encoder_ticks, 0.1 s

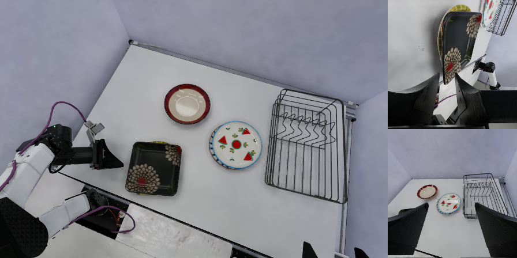R joints 28 22 67 -44 15 10, 148 -269 403, 98 22 2, 22 -96 -18, 92. L joints 39 73 37 -64 52 24, 165 281 89, 43 -68 -60, 15 -60 79, 30. Camera 159 -21 748, 32 12 -94, 33 -94 -1
2363,2300,2807,1553,2219,2167,92,2496,2879,2467,1317,2644,2324,30

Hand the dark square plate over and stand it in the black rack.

2363,2300,2807,1553,2219,2167,92,2459,2881,2425,1408,2650,2259,30
